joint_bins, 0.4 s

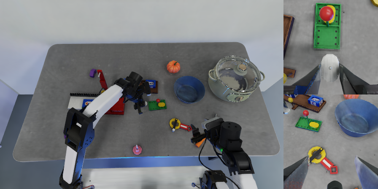R joints 1 34 36 -40 -14 -13, 237 -258 179, 72 26 -64, 34 -94 1, 64. L joints -34 124 105 -51 15 45, 392 -14 73, 7 -40 -91, -99 -16 0, 25. Camera -2 3 914, 47 -1 -88, -3 -100 0

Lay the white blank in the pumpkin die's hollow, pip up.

128 128 128 128 128 128 188 136 100 101 123 132 141 0
